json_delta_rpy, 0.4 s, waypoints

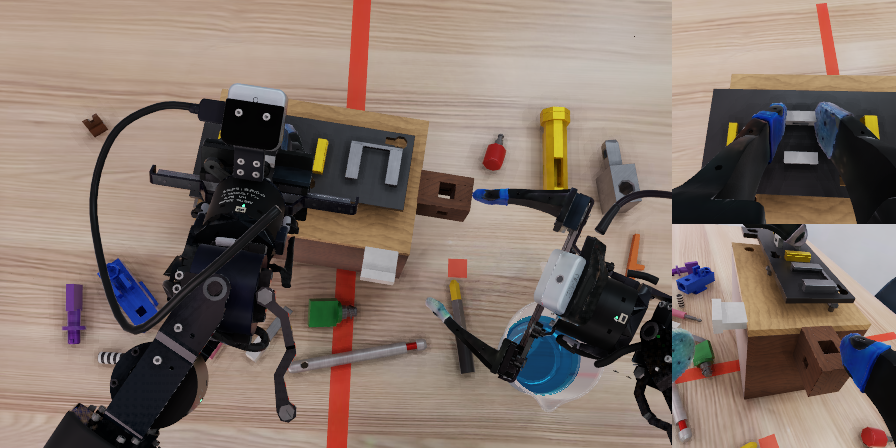R 279 -93 146, 39 91 -14, 92 -37 15, 95. L 371 70 161, 81 -7 -58, -10 -99 -2, 20. Camera 128 1 819, 24 1 -97, 6 -100 0

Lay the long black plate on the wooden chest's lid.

{"left": {"position": {"x": -4.9, "y": 0.9, "z": -3.2}, "rotation": {"roll": 0.0, "pitch": -0.1, "yaw": 0.0}, "grip": 0.00}}
